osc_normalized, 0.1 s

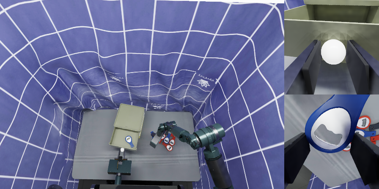R 370 -125 196, -4 1 -100, 82 -56 -4, 48. L 293 128 179, 97 -3 -25, -3 -100 0, 27. Camera 74 -3 1414, 49 0 -87, 2 -100 1

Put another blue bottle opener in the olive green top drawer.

[-0.001, 0.140, 0.080, 0.024, -0.001, 0.071, 0.88, 0.000, 0.000, 0.000, 0.000, 0.000, 0.000, 1.00]
